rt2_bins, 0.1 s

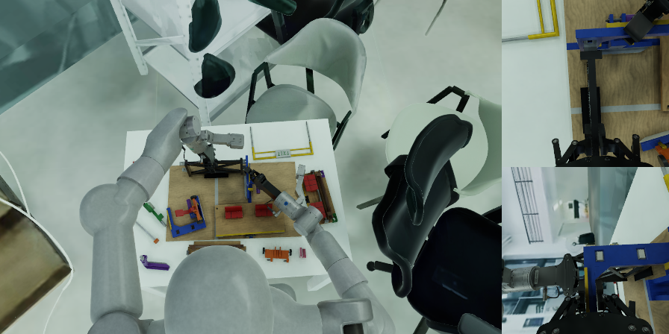R 505 -58 119, 73 68 0, 0 0 -100, 13. L 554 57 106, -1 -26 -97, -100 3 0, 8. Camera 18 -35 1278, 40 -2 -92, -7 -100 -1

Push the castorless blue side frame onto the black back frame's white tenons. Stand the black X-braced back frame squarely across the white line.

0 128 130 128 128 128 128 255 128 128 128 128 128 128 255
